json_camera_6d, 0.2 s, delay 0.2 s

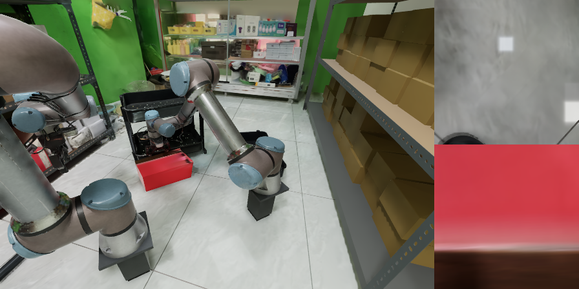R -377 78 1255, -5 79 61, -88 25 -40, 87. L -638 94 817, 0 85 53, 44 47 -76, 87. Camera 835, 0 -85 -53
{"right": {"position": [-0.377, 0.078, 1.255], "rotation": [0.465, 0.559, -0.687, -0.884, 0.250, -0.396], "gripper": 0.087}, "left": {"position": [-0.638, 0.094, 0.817], "rotation": [0.896, -0.238, 0.375, 0.444, 0.475, -0.760], "gripper": 0.087}}

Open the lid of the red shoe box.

{"right": {"position": [-0.373, 0.052, 1.230], "rotation": [0.462, 0.591, -0.661, -0.884, 0.246, -0.397], "gripper": 0.087}, "left": {"position": [-0.638, 0.094, 0.817], "rotation": [0.896, -0.237, 0.375, 0.444, 0.474, -0.760], "gripper": 0.088}}
